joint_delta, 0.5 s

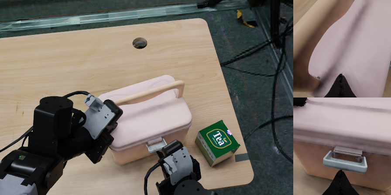R joints 61 89 34 29 34 15, 277 -13 119, 86 36 -36, 40 -92 1, 0. L joints -23 83 56 -14 24 21, 347 88 165, 47 -64 -61, -81 -58 -2, 0. Camera 56 51 802, 49 -7 -87, -14 -99 0

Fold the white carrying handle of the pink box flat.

R474498552459471479500 L498507494485494496500
